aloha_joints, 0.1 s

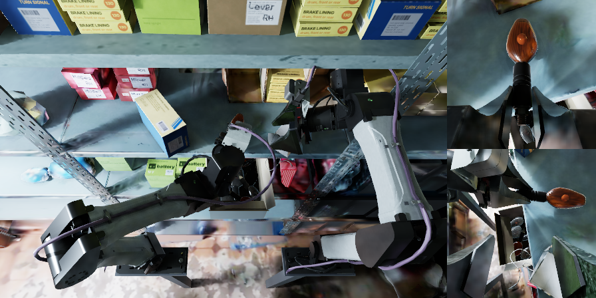R joints 4 79 87 -71 -63 -59, 262 -95 131, 15 90 -41, 99 -17 -1, 70. L joints -56 70 43 8 -41 -4, 288 14 36, 94 -23 -25, -28 -95 -16, 23. Camera -119 41 679, 52 -1 -85, 0 -100 1
[-0.986, 1.229, 0.750, 0.136, -0.711, -0.064, 0.26, 0.064, 1.387, 1.520, -1.233, -1.093, -1.036, 0.80]

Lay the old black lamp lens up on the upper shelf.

[-0.960, 1.340, 0.821, 0.250, -0.878, -0.171, 0.00, 0.065, 1.391, 1.518, -1.232, -1.090, -1.039, 0.81]
